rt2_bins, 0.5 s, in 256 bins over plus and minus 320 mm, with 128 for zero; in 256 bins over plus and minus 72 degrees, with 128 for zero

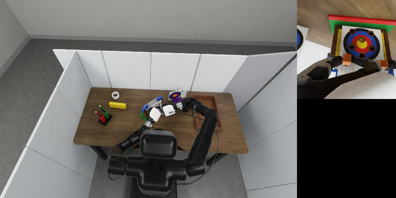R 496 -71 140, 61 45 -65, -64 77 -7, 16, tips -5 125 180, -4 159 176, -14 122 115, -33 124 111, -52 127 109. L 464 15 142, 76 17 -63, 52 -74 42, 18, tips 9 124 178, 7 161 174, 17 124 115, 36 124 110, 55 128 108. Camera -186 30 1253, 57 1 -82, 1 -100 -1

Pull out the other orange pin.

0 115 118 128 129 128 126 255 128 128 128 128 128 128 128 128 128 128 128 128 128 128 128 128 128 128 128 128 128 255 128 128 128 128 128 128 128 128 128 128 128 128 128 128 128
